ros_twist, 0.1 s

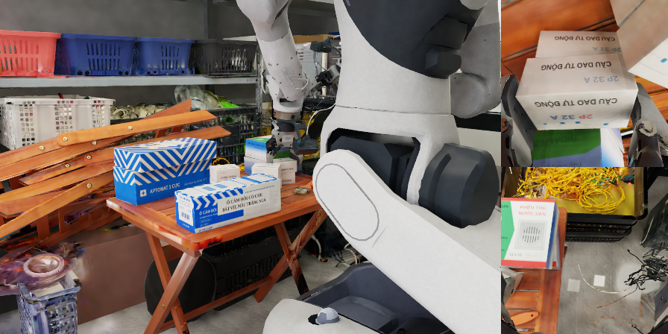R 461 -256 268, 81 9 -57, 11 -99 1, 126. L 415 -65 53, 13 -4 -99, 26 96 0, 81. Camera -499 786 334, 76 -61 -22, -62 -78 0

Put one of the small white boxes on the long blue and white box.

right_twist: {linear: {x: 0.000, y: 0.000, z: 0.000}, angular: {x: 0.00, y: 0.00, z: 0.00}}
right_gripper: {position: 0.126}
left_twist: {linear: {x: -0.026, y: -0.009, z: 0.054}, angular: {x: 0.00, y: 0.03, z: 0.02}}
left_gripper: {position: 0.063}
